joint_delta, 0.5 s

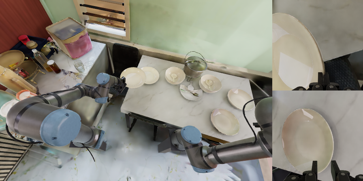R joints -165 -118 -82 -97 109 -59, 99 -921 149, 22 48 -85, -29 -80 -53, 25. L joints -104 -85 -139 -15 76 113, 405 84 163, 41 -36 -84, -63 55 -55, 4. Camera -174 -13 1019, 52 -1 -85, 3 -100 3

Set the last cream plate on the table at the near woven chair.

R500500500500500500501 L401418581417386745497
